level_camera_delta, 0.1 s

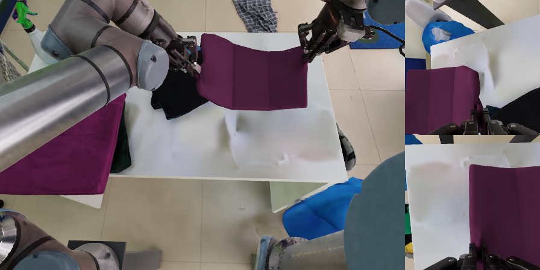R 272 508 459, -14 99 2, -98 -14 12, 10. L -30 506 416, 59 81 -5, -80 59 7, 9. Camera 749, -2 91 41, 100 2 0

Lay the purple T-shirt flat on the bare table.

R513512488500499500491 L513512485500499500491
